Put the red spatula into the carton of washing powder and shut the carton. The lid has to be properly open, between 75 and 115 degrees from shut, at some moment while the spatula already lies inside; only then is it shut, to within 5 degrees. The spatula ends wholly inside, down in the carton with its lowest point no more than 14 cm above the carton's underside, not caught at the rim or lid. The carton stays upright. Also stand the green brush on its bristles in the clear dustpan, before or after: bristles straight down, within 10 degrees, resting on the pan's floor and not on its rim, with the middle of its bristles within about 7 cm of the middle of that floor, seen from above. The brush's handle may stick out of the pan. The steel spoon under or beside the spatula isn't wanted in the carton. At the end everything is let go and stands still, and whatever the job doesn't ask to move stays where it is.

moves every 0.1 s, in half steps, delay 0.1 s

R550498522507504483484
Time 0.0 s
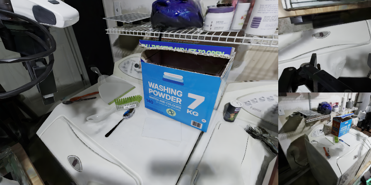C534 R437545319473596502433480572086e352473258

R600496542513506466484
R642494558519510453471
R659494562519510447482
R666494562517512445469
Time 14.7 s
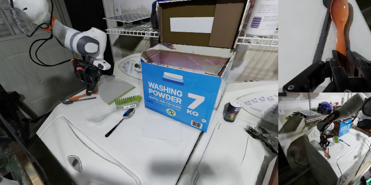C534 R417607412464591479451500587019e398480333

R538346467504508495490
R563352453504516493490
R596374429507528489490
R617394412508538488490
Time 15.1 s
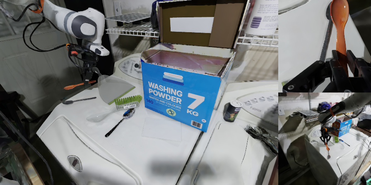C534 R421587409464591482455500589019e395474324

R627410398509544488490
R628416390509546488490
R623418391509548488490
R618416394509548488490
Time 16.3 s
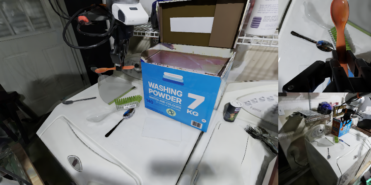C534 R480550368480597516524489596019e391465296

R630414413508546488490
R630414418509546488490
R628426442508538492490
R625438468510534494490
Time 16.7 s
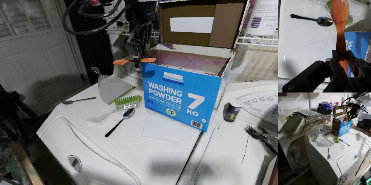C534 R499538354492597523546483587019e393465294

R621460512508522500490
R618478547507514504490
R616492575505506505490
R618498590505502505490
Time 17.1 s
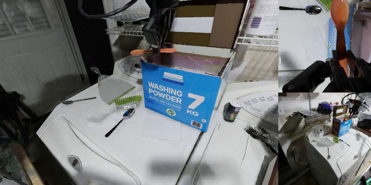C534 R513531354496596528556479581019e401468299

R619500595505500505490
R621498595505500505490
R594496567
R568494539
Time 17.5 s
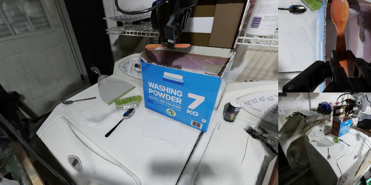C534 R526533367492595529557480580019e416477310

R543490518
R527480507
R518476503
R514478502
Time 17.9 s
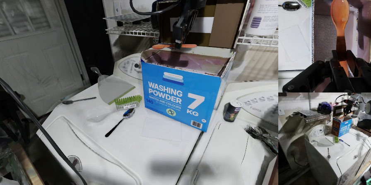C534 R531534370492596528557481580019e423484314

R512486501
R508496502
R505502504
R501506504
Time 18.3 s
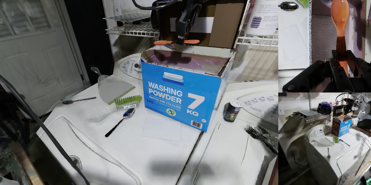C534 R533531370492595530557479580019e425484313

R499504502
hold
hold
hold
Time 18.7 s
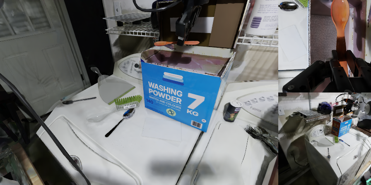C534 R533532371492595530557479580019e425485314

hold
R505532505
R509568513498500501490
R513600520
R520622526
R518624526496498501490
R515616523493498502490
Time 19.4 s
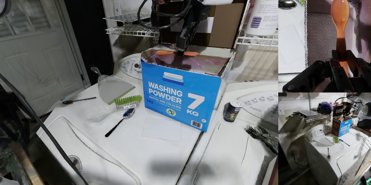C534 R535544373490595529558482580019e427488315

R511602520491498504490
R514592518489498503490
R516584517489498501490
R521580516490498499490
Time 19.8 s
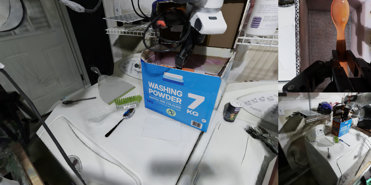C534 R535559375485596525558487580019e431493318

R521578514492500498490
R520578512495500495490
R518582509497500495490
R512586508497500495490
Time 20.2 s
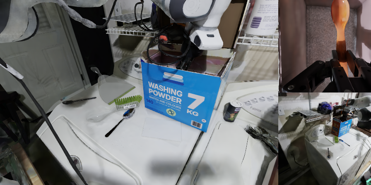C534 R537572377483596522558491581019e434499321

R507580504
R503572503
R499558502
R498550501502498494490
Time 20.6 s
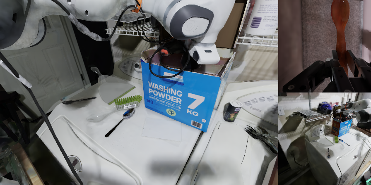C534 R538583377484596521559493581019e436502323

R497532503502496494490
R495520503502496494490
R495510503501496496514
R497506503501498496513
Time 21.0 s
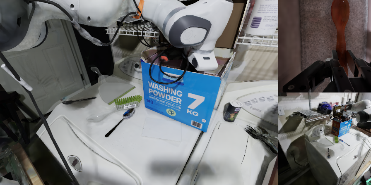C534 R538587377484596521559492581019e436503323

R498506501501498496513
R498506501501498496505
R496504501
R494502500
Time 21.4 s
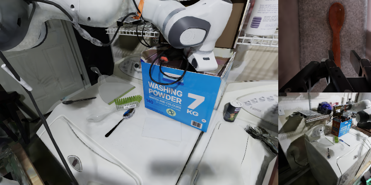C534 R539588378485597521558491581032e436503324

R494498498
R495494496
R495492495
R497494495
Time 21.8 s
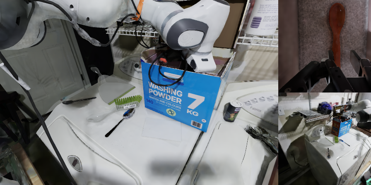C534 R538589378485597522558491581032e436502324

R499496498
hold
hold
R502504499
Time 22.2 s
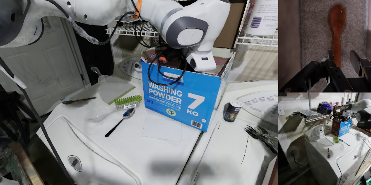C534 R537588378485597522558491581032e435501323

R502504499
R504502501
R504502501
R504502501
R504502501
R504502501
R504502501
R504502501
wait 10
